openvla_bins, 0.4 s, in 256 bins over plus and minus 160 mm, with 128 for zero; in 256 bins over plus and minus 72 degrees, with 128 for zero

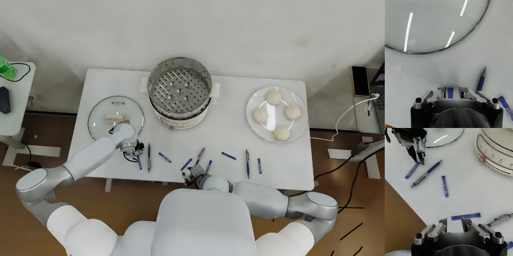R -30 194 1312, -39 -11 91, 75 -62 25, 27. L -266 130 1411, -1 35 94, 96 -27 11, 26. Camera 1381, 1 -35 -93

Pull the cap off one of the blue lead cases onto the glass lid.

128 128 128 128 128 128 75 127 129 128 127 127 128 0
